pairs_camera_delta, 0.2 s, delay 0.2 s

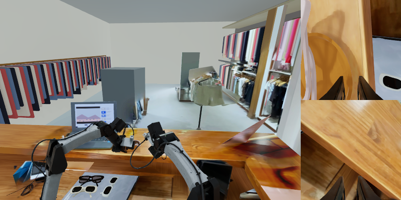R 50 273 874, 4 41 91, 77 -59 23, 16. L -153 311 988, 39 68 62, -14 71 -69, 17. Camera 852, 0 -95 -30

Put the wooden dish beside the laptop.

R: rotation rx=+0.0 ry=+0.1 rz=+0.0 grip=+1 | L: position x=+1 y=+6 z=+5 rotation rx=-0.6 ry=-0.1 rz=+0.1 grip=-5
